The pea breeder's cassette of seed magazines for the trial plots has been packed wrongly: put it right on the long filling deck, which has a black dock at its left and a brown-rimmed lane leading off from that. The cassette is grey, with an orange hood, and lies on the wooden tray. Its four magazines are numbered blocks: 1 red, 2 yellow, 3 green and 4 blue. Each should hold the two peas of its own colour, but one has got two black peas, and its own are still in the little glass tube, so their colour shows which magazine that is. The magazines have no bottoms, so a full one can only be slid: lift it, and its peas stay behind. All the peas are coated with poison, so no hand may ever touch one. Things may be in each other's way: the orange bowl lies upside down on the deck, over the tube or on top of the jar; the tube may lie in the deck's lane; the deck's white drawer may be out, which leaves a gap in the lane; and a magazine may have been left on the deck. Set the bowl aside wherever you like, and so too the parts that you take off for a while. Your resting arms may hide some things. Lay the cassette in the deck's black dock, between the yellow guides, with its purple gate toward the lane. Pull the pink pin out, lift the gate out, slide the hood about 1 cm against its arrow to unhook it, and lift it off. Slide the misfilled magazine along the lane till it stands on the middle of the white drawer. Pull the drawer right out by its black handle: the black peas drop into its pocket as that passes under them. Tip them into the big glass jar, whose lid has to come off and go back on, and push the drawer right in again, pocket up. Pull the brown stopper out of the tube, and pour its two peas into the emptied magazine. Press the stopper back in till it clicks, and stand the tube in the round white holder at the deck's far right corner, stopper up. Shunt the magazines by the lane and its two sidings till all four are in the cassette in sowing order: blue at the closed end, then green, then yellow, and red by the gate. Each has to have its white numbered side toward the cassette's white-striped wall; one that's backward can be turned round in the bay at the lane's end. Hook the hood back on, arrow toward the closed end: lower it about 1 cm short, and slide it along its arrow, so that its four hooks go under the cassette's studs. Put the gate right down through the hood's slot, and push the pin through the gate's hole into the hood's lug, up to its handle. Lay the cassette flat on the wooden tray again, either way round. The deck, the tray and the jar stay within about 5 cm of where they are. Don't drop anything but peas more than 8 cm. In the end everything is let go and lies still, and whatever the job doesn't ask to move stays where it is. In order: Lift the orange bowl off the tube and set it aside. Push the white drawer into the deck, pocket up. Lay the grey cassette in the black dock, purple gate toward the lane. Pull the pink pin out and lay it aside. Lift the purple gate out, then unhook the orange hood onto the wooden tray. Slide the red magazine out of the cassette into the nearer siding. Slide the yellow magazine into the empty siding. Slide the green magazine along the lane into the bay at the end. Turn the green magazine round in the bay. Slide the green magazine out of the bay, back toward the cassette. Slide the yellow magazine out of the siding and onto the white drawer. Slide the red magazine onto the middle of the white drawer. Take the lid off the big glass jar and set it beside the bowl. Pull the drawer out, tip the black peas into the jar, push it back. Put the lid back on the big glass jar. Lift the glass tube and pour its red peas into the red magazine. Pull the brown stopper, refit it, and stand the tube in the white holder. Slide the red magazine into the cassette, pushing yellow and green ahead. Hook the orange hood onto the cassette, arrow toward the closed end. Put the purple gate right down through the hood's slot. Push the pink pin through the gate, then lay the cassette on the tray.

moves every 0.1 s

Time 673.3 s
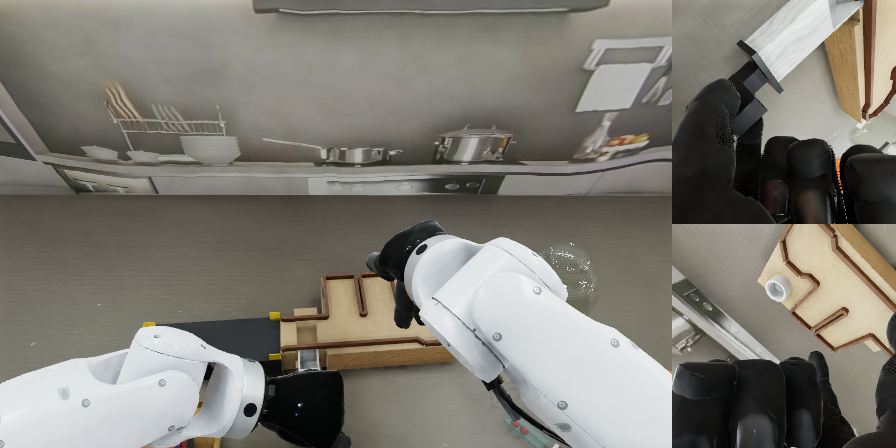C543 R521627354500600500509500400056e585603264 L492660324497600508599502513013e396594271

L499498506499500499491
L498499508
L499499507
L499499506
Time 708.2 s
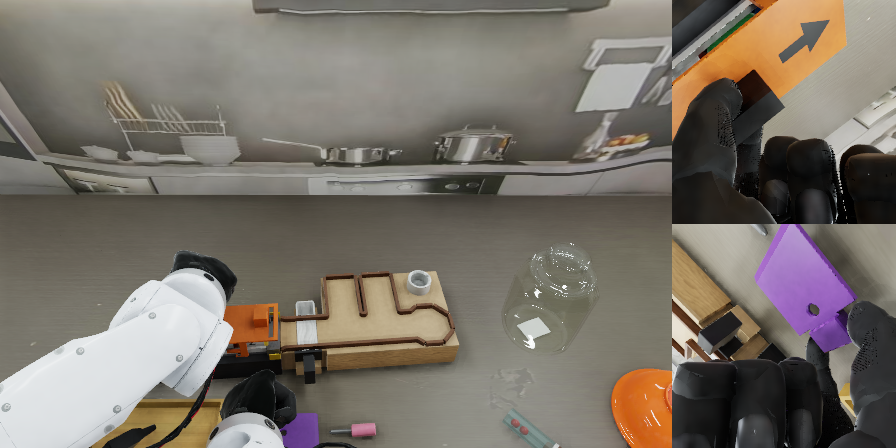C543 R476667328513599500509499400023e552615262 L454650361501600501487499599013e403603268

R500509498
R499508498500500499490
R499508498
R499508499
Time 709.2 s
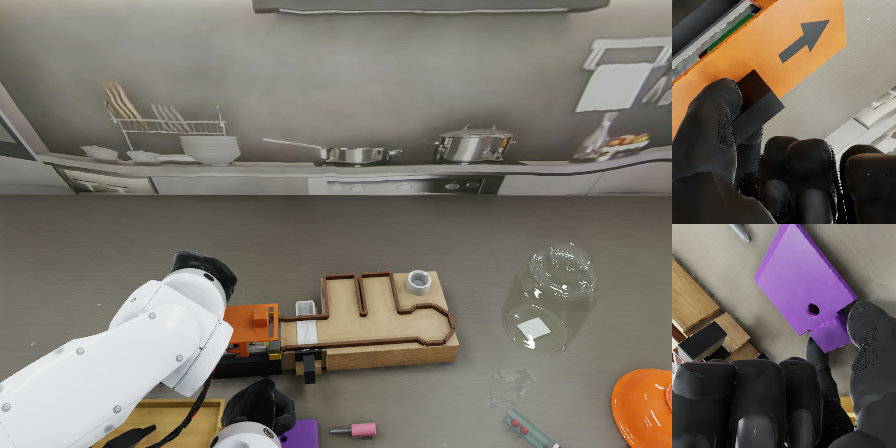C543 R476671327514599500509498400023e551615262 L454650361501600501487499599013e403603268

R500498499
R500497500500500500513 L503500500
R501497501501500500506 L506500501
R504484503 L508500501
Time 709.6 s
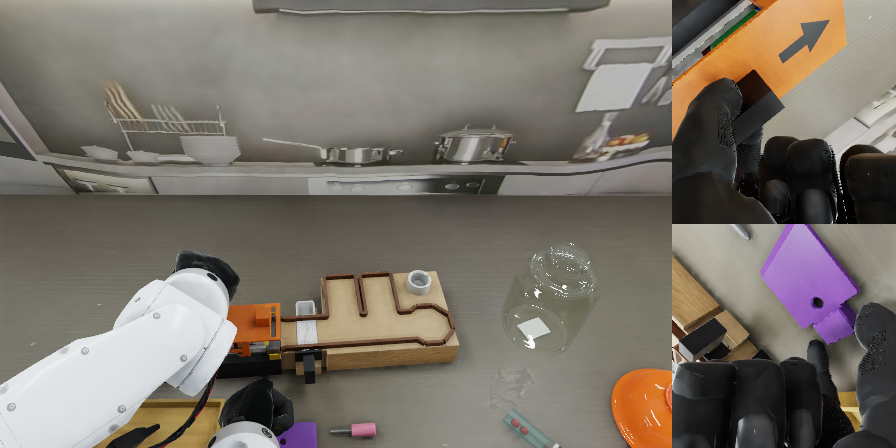C543 R476669327514599499509498400032e551615262 L455650361501600501487499599013e404603268

R507470504 L508500500
R507465506 L507500500
R512467509501500501506 L504495500
R518469512500500502506 L501489500
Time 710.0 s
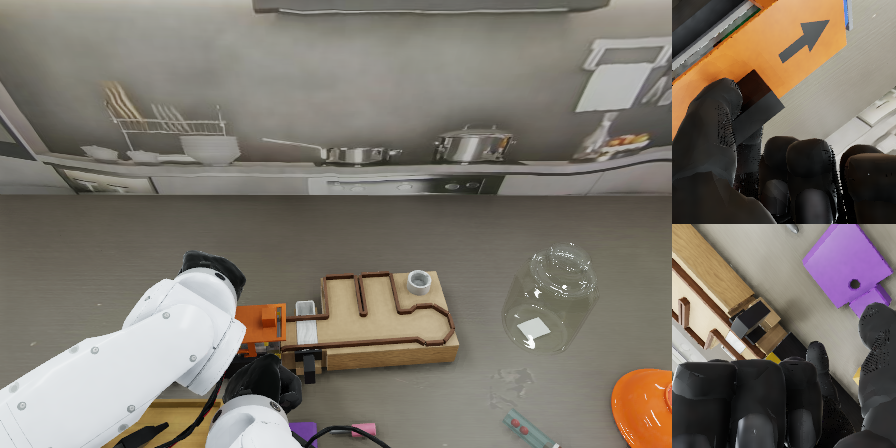C543 R479657328513599499509498400036e556614264 L457649361501600500486500599013e405603269

R521471513 L501485501
R524465515501501502505 L500474501502501500491
R527459516 L499465500
R527462518502501502505 L491470490
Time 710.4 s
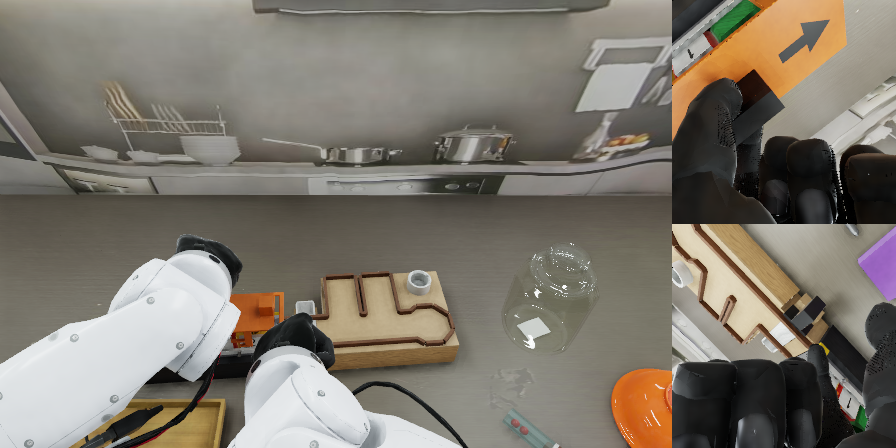C543 R488643334510599499509498400041e564611267 L456640360500600501487499599013e402601269

R524468516 L482478481502501499491
R523473514501500502500 L478487475501502500491
R525476516 L477492475
R529479518501501502500 L477496474502502500491
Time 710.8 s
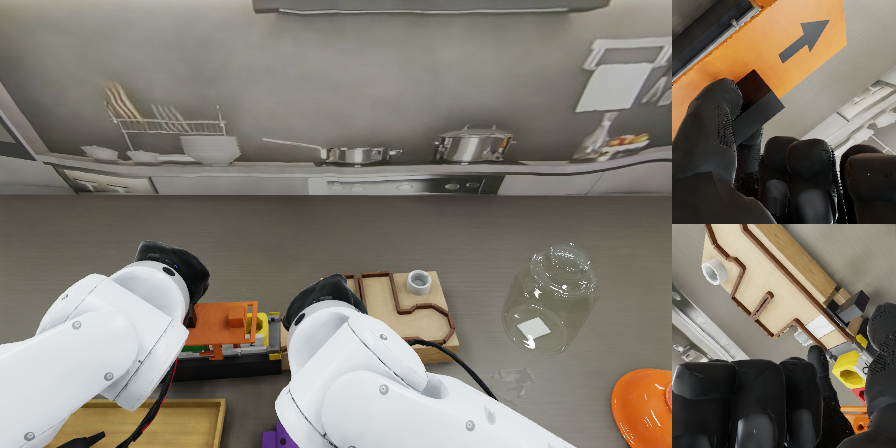C543 R497633339507600499509498400043e571608268 L448635350501600502490498599013e391596261

R530480517 L477498473
R531485518501501502505 L478507474501502500491
R532489519501500503505 L480515477
R534492519 L480519476501501500491
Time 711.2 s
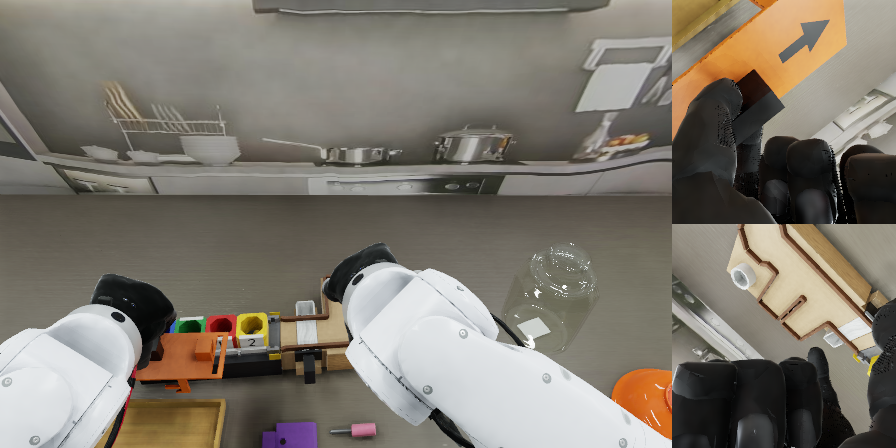C543 R509628346503600499510499400047e580605268 L439639340501600504492496600013e382589250

R534495519501501501500 L482521478
R533498519501501502500 L482525479500501500491
R534500518501501502500 L483525481500502501491
R523500511 L488516488
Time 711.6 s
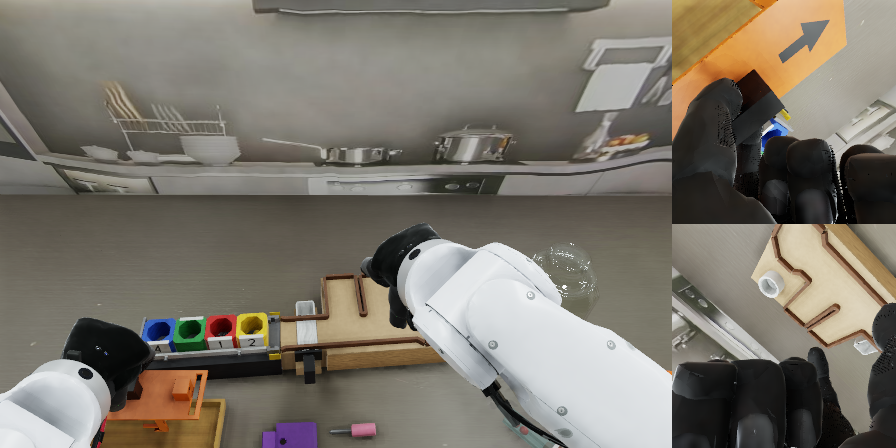C543 R520627353500600501510501400047e587602265 L433648332501600505494495600013e377584243

R511501504 L491514491
R502501500 L492515492
L491517491
L494513492
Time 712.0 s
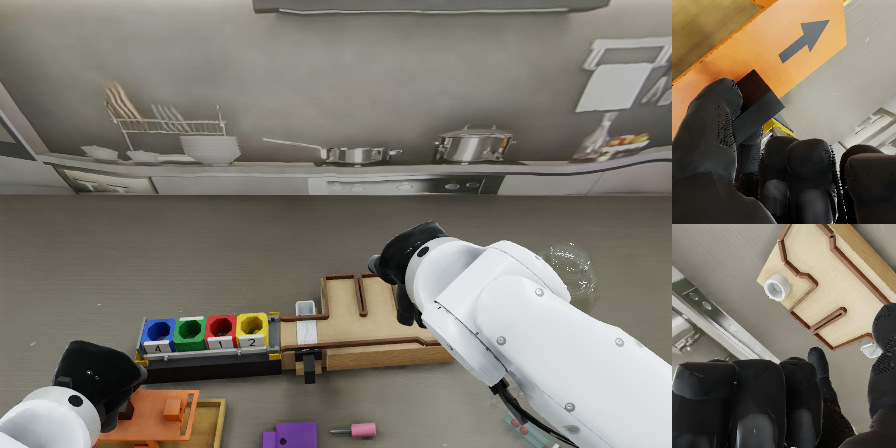C543 R521627353500600501509501400047e587601265 L430654329501600505494495600013e376583241

L495510494501501500491
L497506497
L497506498
L499505500
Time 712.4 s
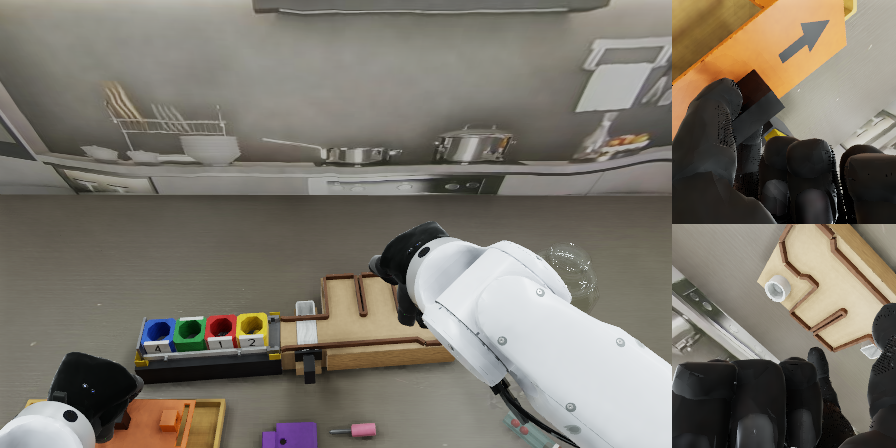C543 R522627353500600501509501400047e588601265 L429657327501600506495494600013e376582239

L499507500
L500507500
L500507500
L500504500
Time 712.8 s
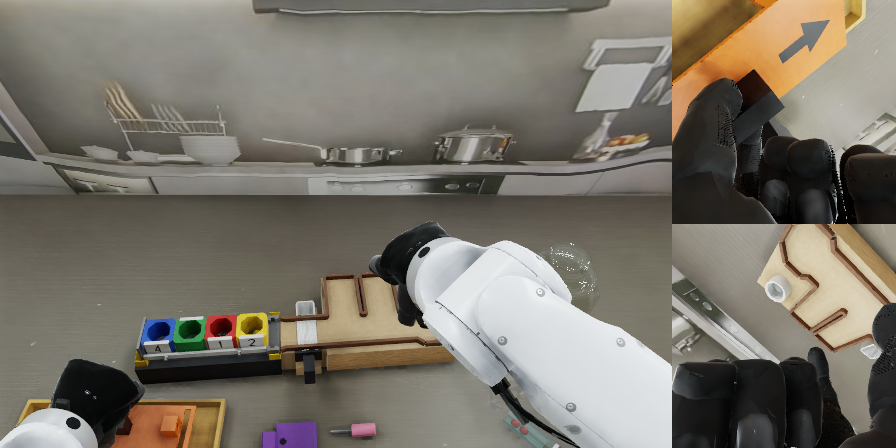C543 R522627353500600501509501400047e587601265 L428660327501600506495494600013e377584239

hold
hold
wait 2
R486505502 L500499501500500500514
R472509503 L500499501500500500508
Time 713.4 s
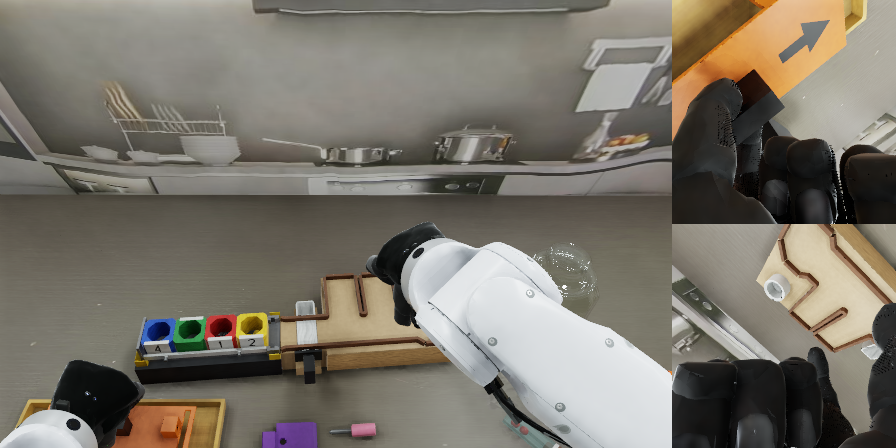C543 R519628354501600501509501400047e585602266 L428660327501600506495494600014e377584239

R462511502 L500498501
R462511503 L500498501500500500517
R463511504 L500497501500500500517
R463510503499499500500 L500497501500500500509
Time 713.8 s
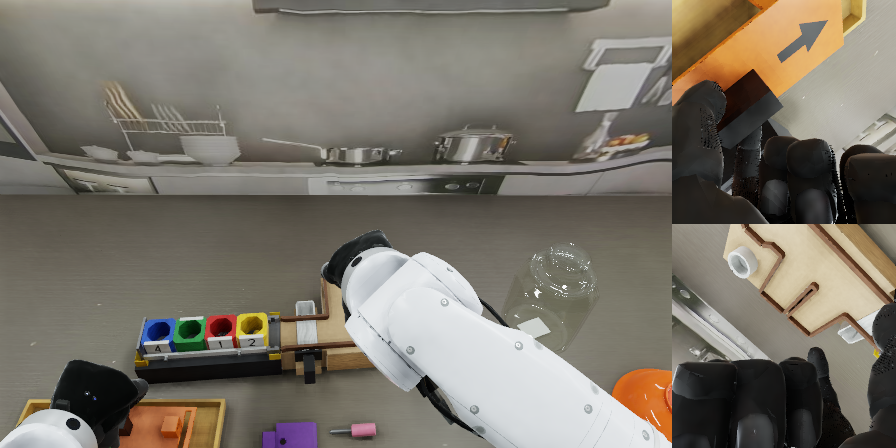C543 R504633355500600500509500400047e574606271 L428660327501600506495495600029e377583239

R464510503499499500506 L500488501
R463510504500499500506 L500479501
R463510504 L501474502
R463510503 L501483502
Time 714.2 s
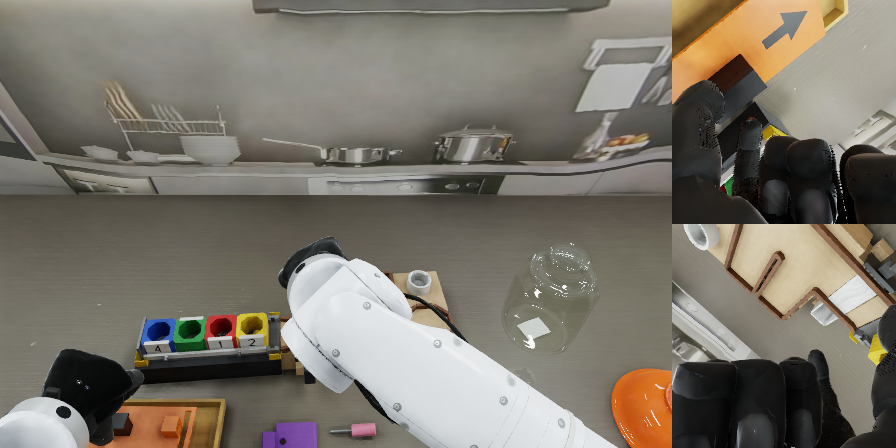C543 R490638357501600500510500401052e562607275 L428653327501600505495495600030e375580240

R463510503500499501500 L501493502
R463510503 L500498501
R464510504 L500499502
R464510504500499500500 L500499502
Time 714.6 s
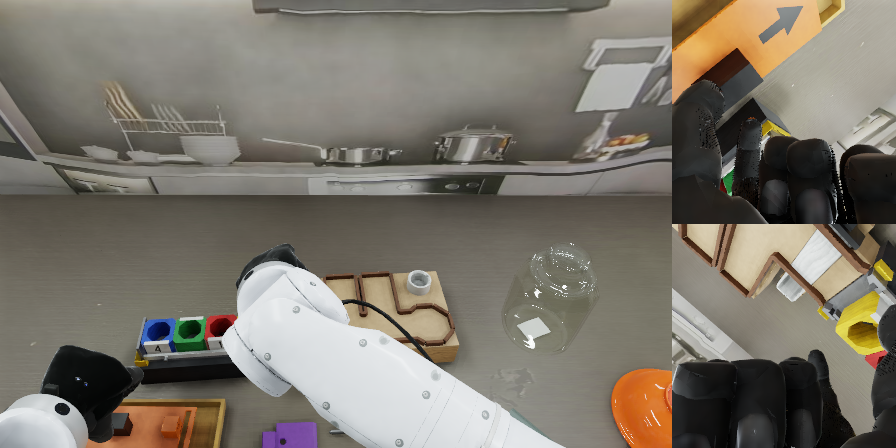C543 R476642358500600500511500401052e551607277 L428653327501600505495495600030e375579240

R466509504
R478505502
R482503502501499500506
R482504503501499500506
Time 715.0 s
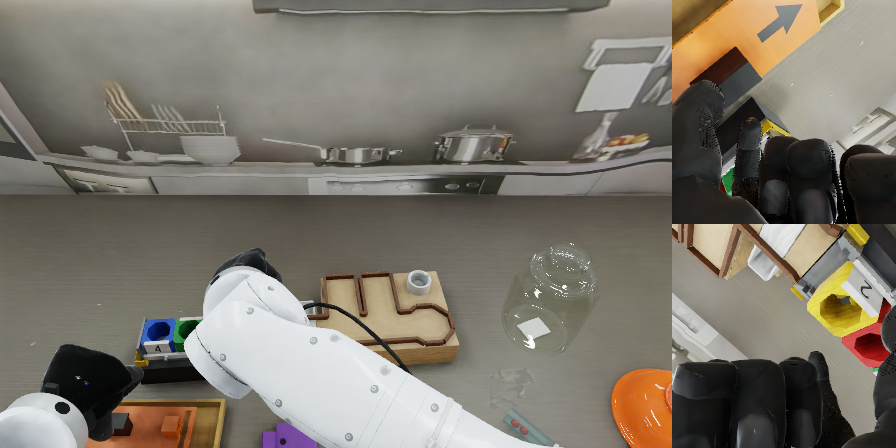C543 R467645359500600500512500401055e542605278 L428652327501600506495494600031e375579240

R482503502
R486502501
R488501501
R489501501
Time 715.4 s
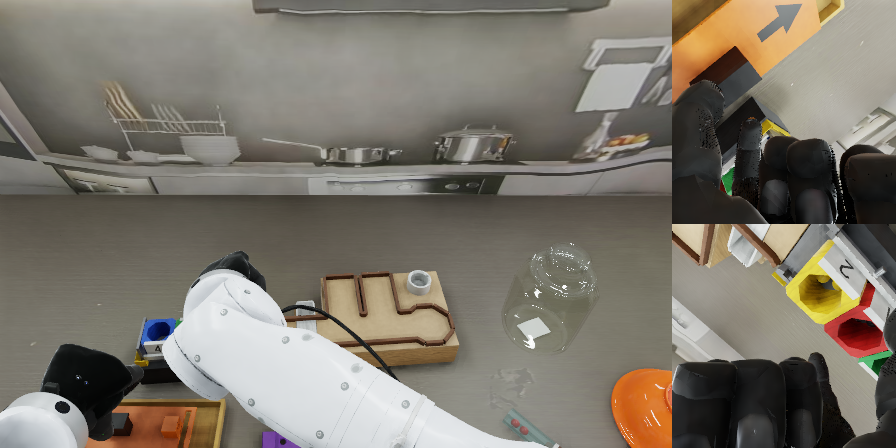C543 R462647359500600499512499401056e537604279 L429652327501600506495494600031e375579240

R491500502
R492500502
R491500501
R491500501
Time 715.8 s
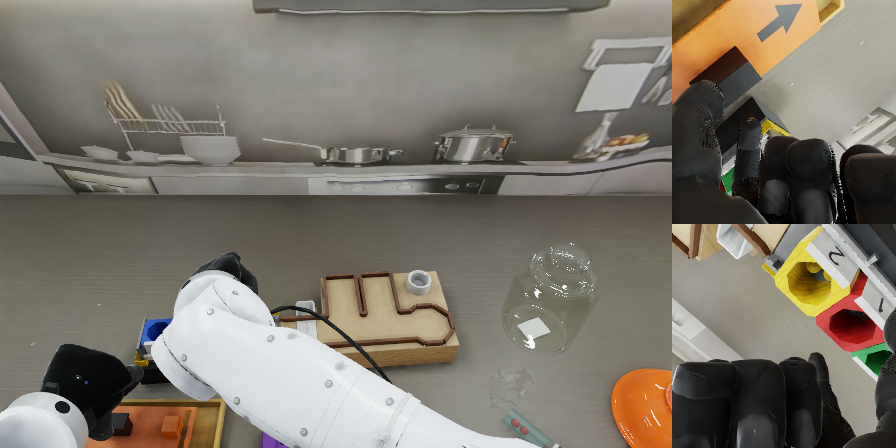C543 R459648360500600499512499401057e535603279 L428652327501600506495494600031e375579240

R494499501
R497498501
R498497500
R498497500
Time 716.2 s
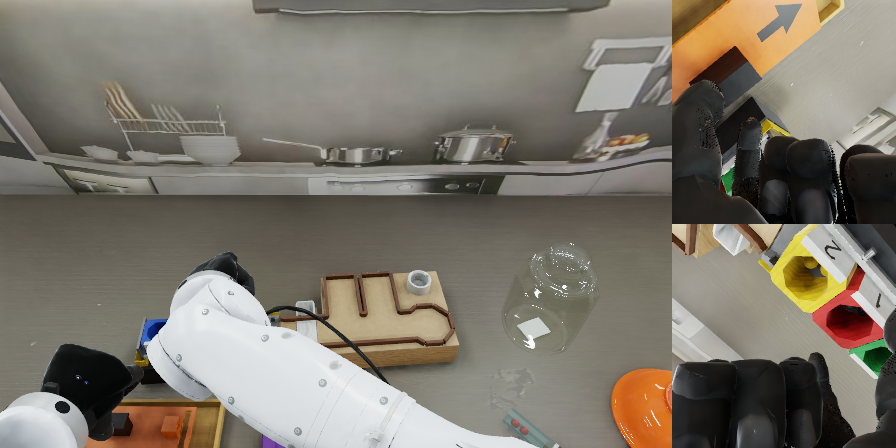C543 R459648360500600500512500401057e534603279 L428652327501600506495494600031e375579240

R498498500
R499498500
R499498500
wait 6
R499507500
R499515500
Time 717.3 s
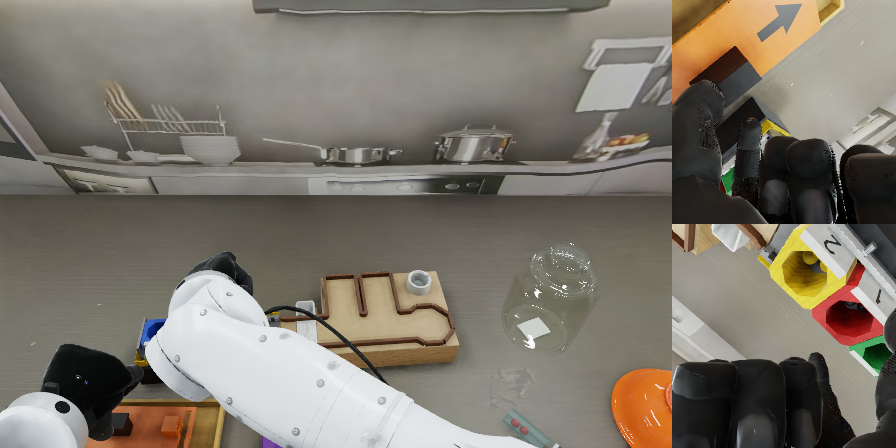C543 R458649360500600501513501401057e533603279 L428652327501600506495494600031e375579240

R500520499
R501521499
R500513499499500500460
R500506499499500500460
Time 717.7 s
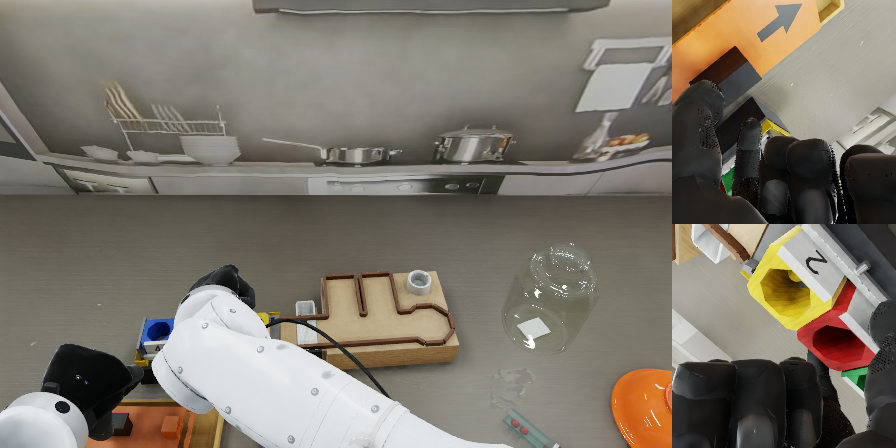C543 R458654360500600500513500401040e532603278 L428652327501600506495494600031e375579240

R499502499500500500465
R500502499500500500465
R500502499500500500465
R515501500
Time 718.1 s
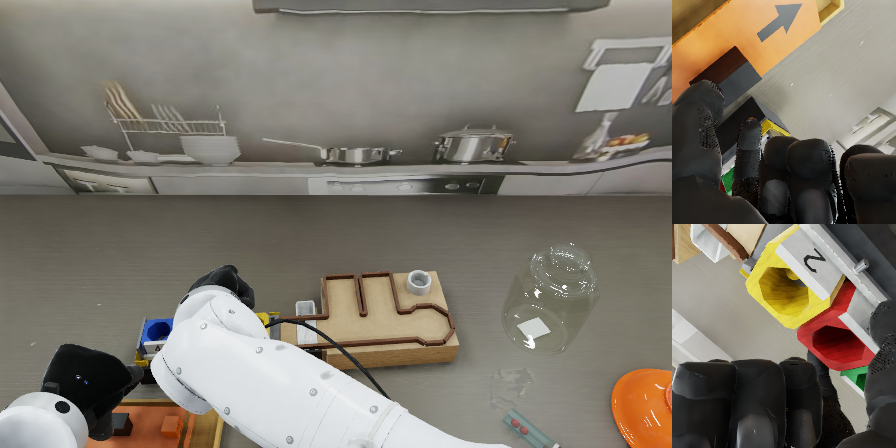C543 R459654360500600501513501401040e533604278 L428652327501600506495494600031e375579240

R530501502
R526503502
R525502502
R531501501
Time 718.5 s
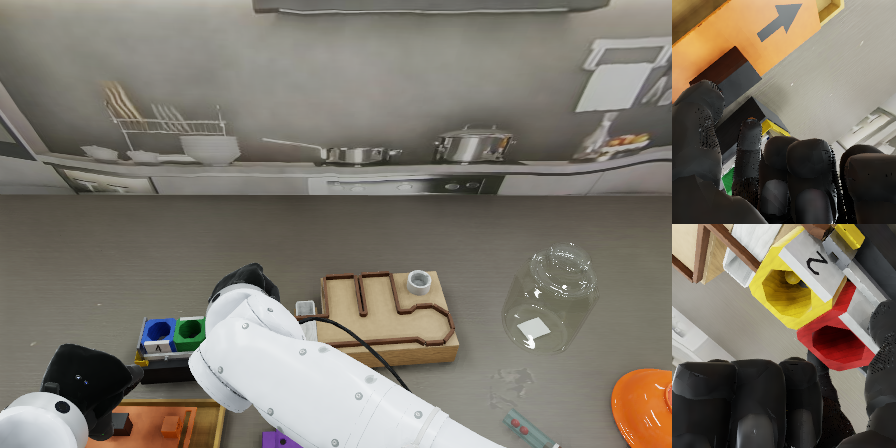C543 R469654361500600501513501401040e542606277 L428652327501600506495494600031e375579240

R527503502
R525502502
R530501501
R526502502
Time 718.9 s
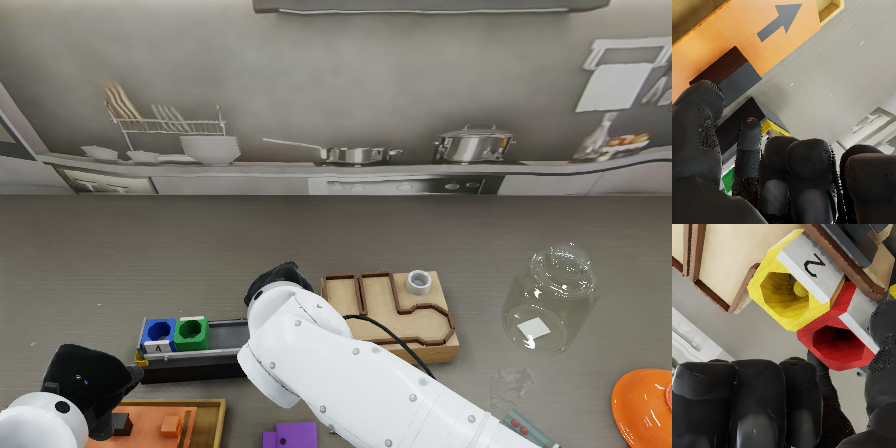C543 R480654362500600501512501401040e551608276 L428652327501600506495494600031e375579240

R525501502
R530501501
R526502502
R523501502
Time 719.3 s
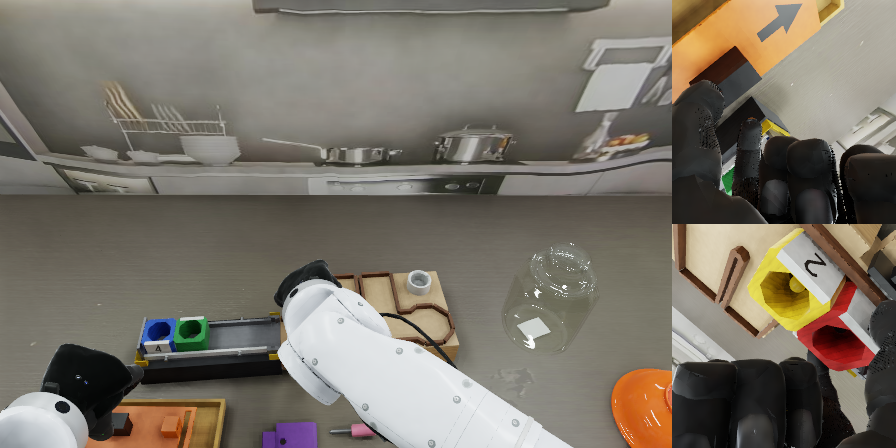C543 R489654363500600501512501401040e559608274 L428652327501600506495494600031e375579240

R522500501
R527502502
R515502501
R511501501
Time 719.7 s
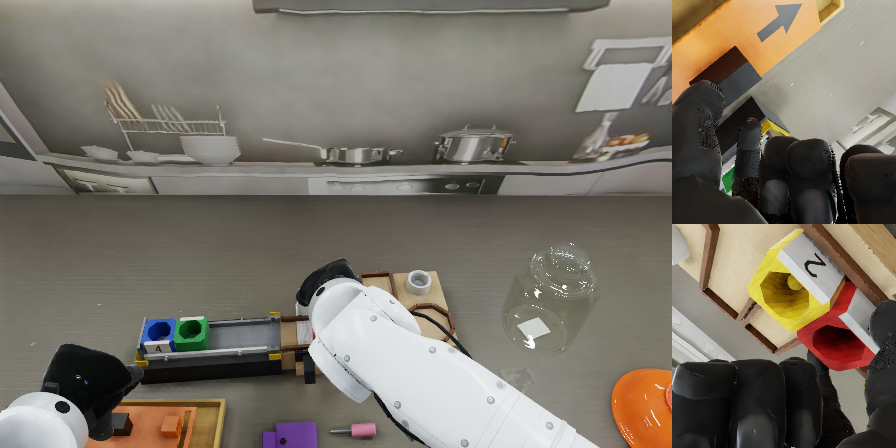C543 R497654364500600501512501401040e564608273 L428652327501600506495494600031e375579240

R512500500
R514501501
R511501501
R509501500
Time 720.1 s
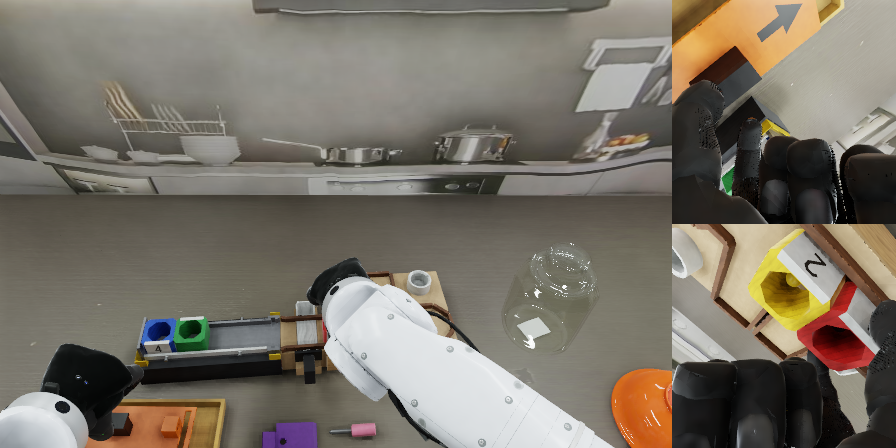C543 R501654364500600501512501401040e567608272 L428652327501600506495494600031e375579240

R509501500
R509501500
R509501500
R506501500
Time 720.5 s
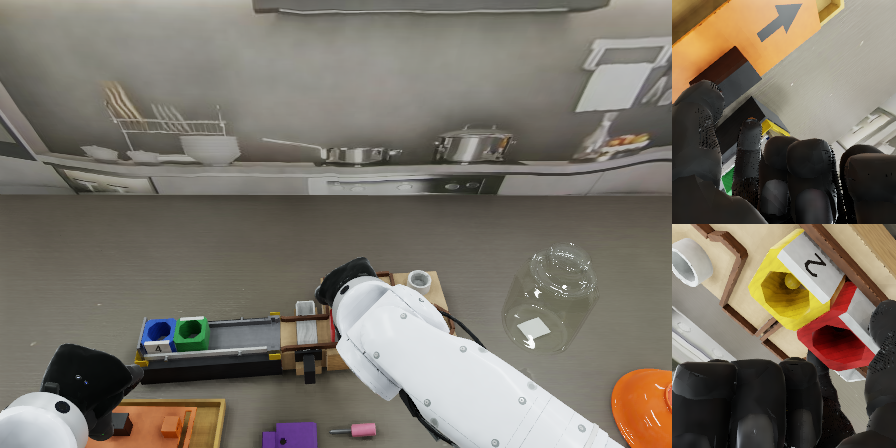C543 R503654364500600501512501401040e569607271 L428652327501600506495494600031e375579240

R504501500
hold
hold
hold
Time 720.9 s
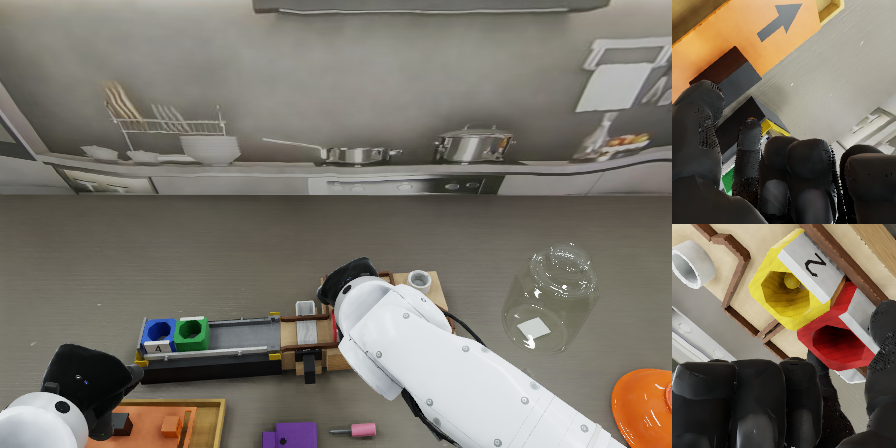C543 R504654364500600501512501401040e569607271 L428652327501600506495494600031e375579240

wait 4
R499501500
R498501501
R498500504
R497500506
R500500500
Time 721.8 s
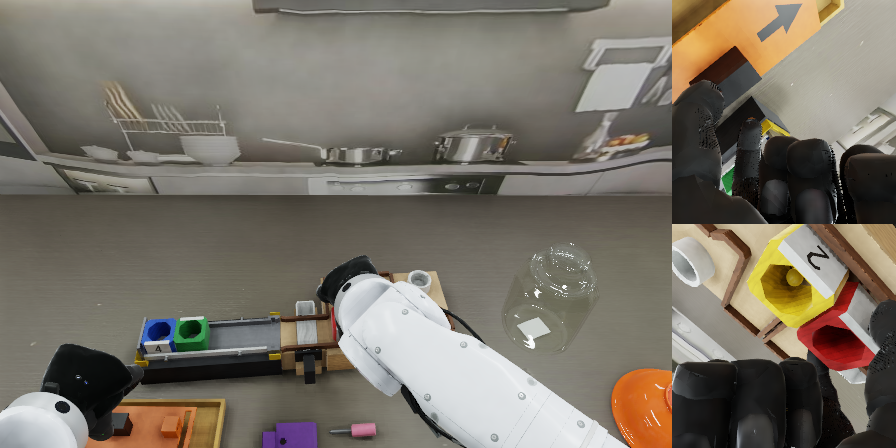C543 R504654365500600500513500401040e568607272 L428652327501600506495494600031e375579240

R500500500
hold
hold
hold
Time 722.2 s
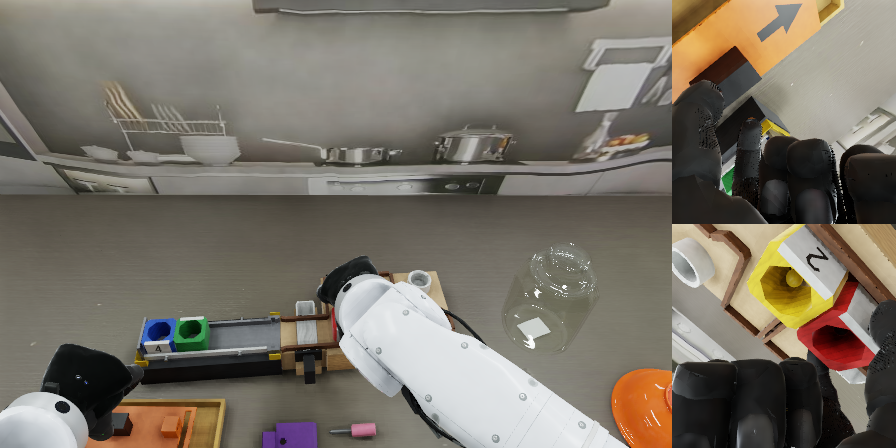C543 R504654365500600500513500401040e568607272 L428652327501600506495494600031e375579240

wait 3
R499499500
hold
R499499503
R498499506
R499499506
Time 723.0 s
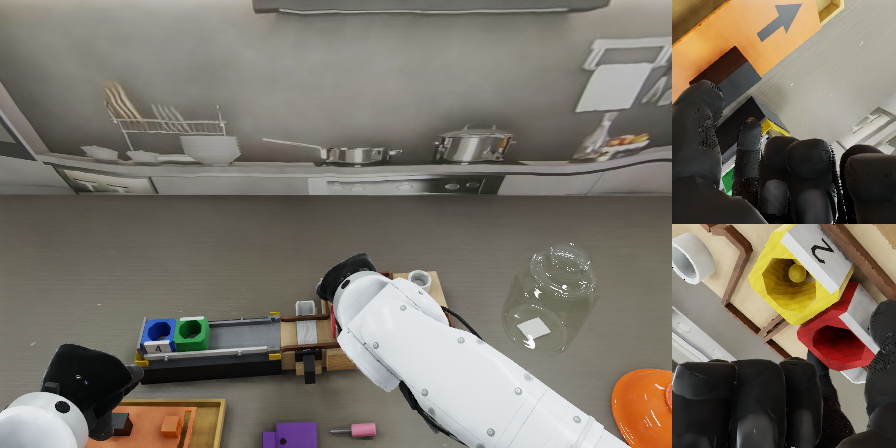C543 R504654366500600500512500401040e568607272 L428652327501600506495494600031e375579240

R499499506
R499499507
R499499506
R499499507
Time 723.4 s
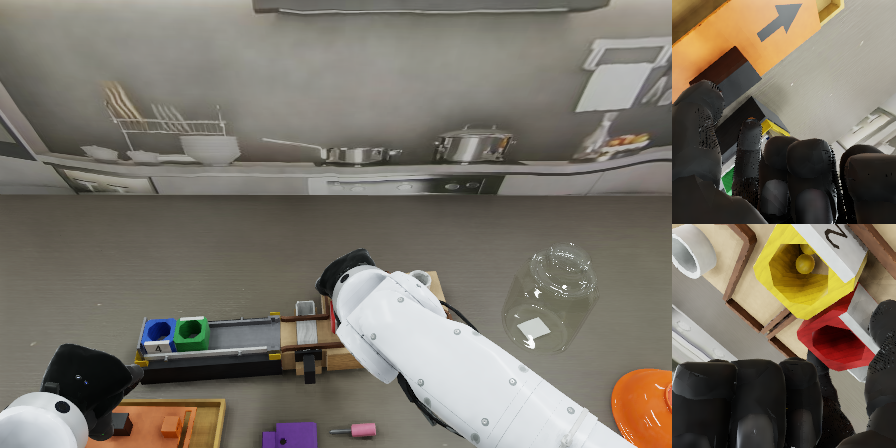C543 R503654369500600500512500401040e566606274 L428652327501600506495494600031e375579240

R499499508
R499499506
R499499506
R499499507
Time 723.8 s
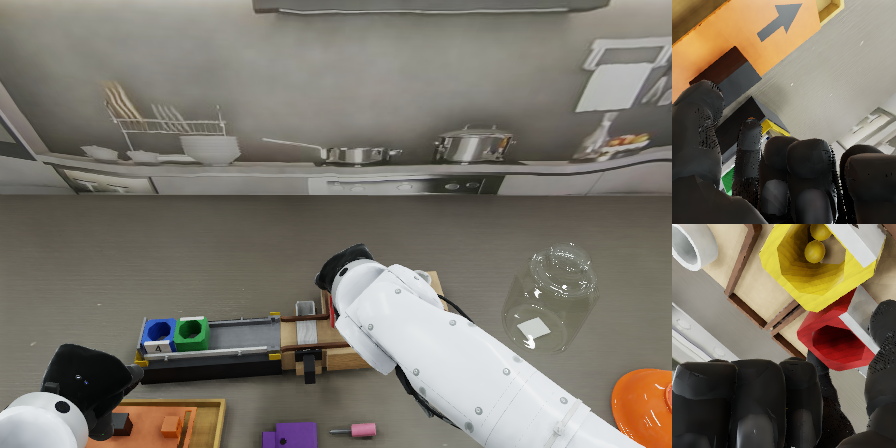C543 R503654371500600500512500401040e565606276 L428652327501600506495494600031e375579240

R500499507
R500499507
R499499507
R499499506
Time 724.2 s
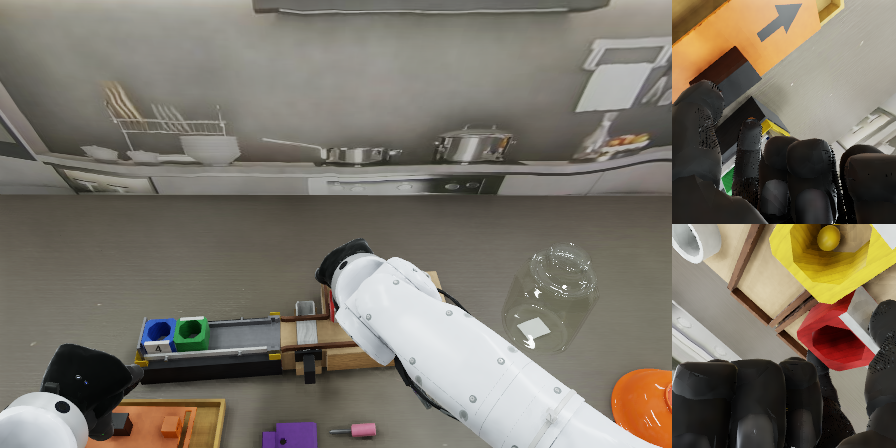C543 R503654374500600500512500401040e563605277 L428652327501600506495494600031e375579240

R499499506
R499499507
R499499507
R499499507
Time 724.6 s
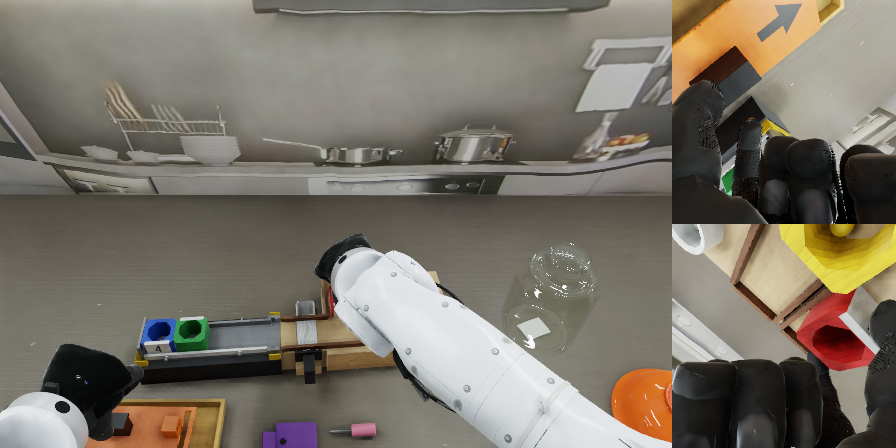C543 R503654376500600500512500401040e562604279 L428652327501600506495494600031e375579240

R499499507
R499499506
R499499506
R499499507
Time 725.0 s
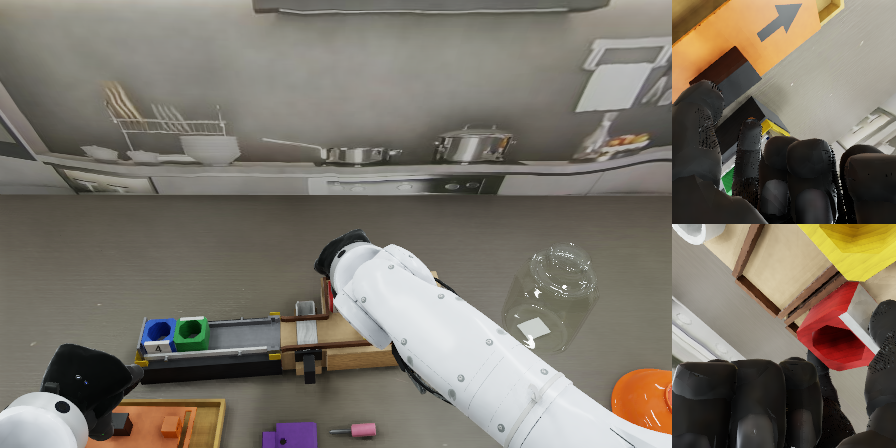C543 R502654379500600500512500401040e560603280 L428652327501600506495494600031e375579240

R499499507
R499499507
R499499507
R499499506
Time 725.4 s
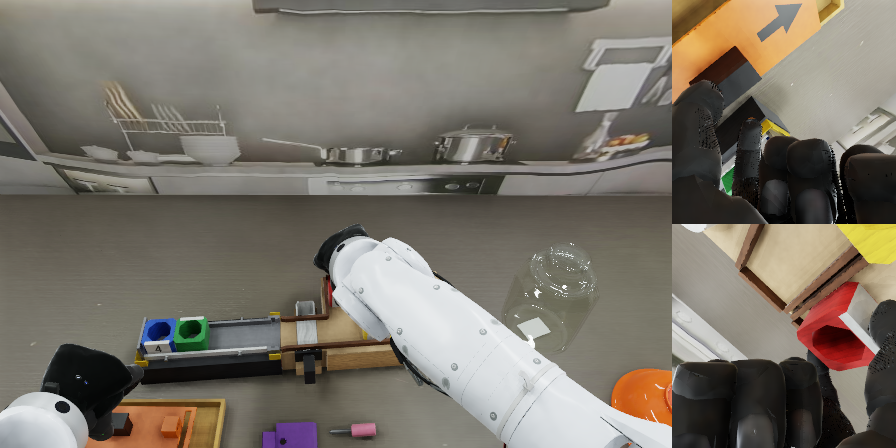C543 R502654381500600500512500401040e559602282 L428652327501600506495494600031e375579240

R499499506
R499499507
R499499507
R500499504
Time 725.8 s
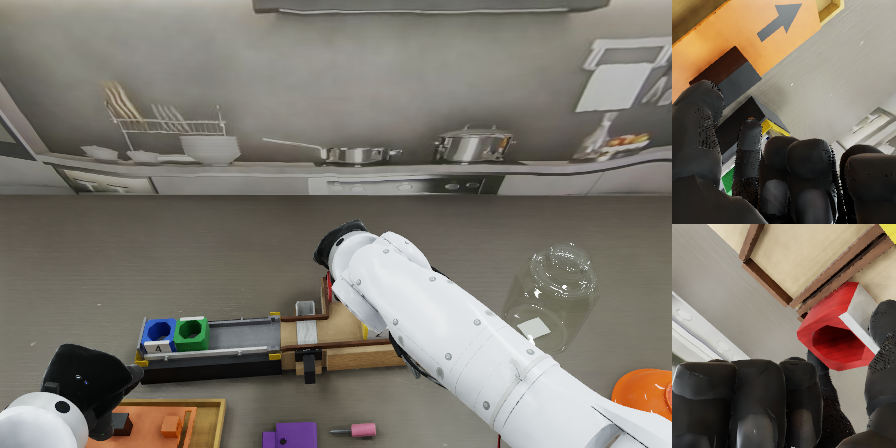C543 R502654384500600500512500401040e557601283 L428652327501600506495494600031e375579240

hold
hold
hold
hold
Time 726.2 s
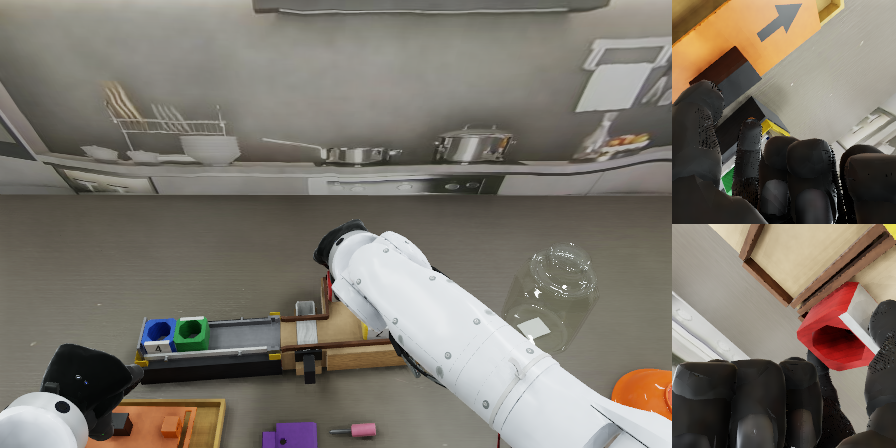C543 R502654384500600500512500401040e557601283 L428652327501600506495494600031e375579240

hold
R500499500500500500520
R500499500500500500520
R500499500500500500516
